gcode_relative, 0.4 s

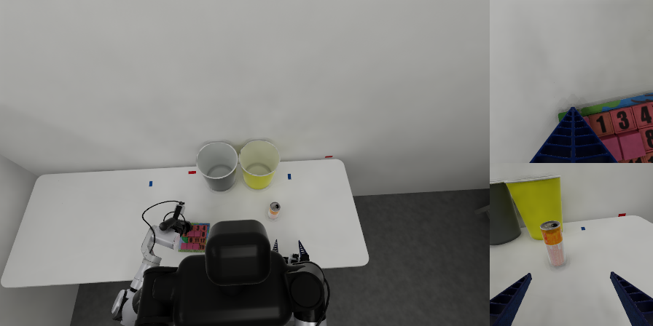R 187 -243 132, 98 -7 -19, -8 -99 -7, 103. L 342 257 26, 49 -14 -86, -28 -96 0, 0. Camera -32 -39 1346, 47 -2 -88, -6 -100 -1

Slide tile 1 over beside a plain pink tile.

T2 G91 G1 X-36.2 Y3.0 Z-1.0
